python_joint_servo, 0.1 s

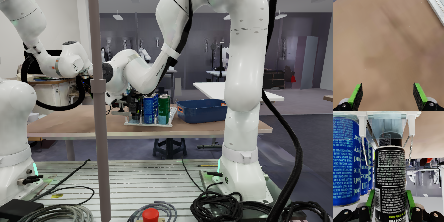R joints 66 0 10 -137 -77 110 -45, 327 13 140, 90 -14 -41, 17 99 3, 53. L joints -21 -17 -1 -158 -1 171 13, 470 223 104, 48 -18 -86, -54 -83 -12, 84. Camera -707 -141 320, 97 -1 -24, -1 -100 -1
right.servo_j([1.147, 0.000, 0.177, -2.388, -1.337, 1.922, -0.782])
right.gripper.move(0.053)
left.servo_j([-0.369, -0.296, -0.025, -2.750, -0.013, 2.987, 0.234])
left.gripper.move(0.084)

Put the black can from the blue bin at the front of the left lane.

right.servo_j([1.128, 0.001, 0.159, -2.388, -1.365, 1.945, -0.787])
right.gripper.move(0.013)
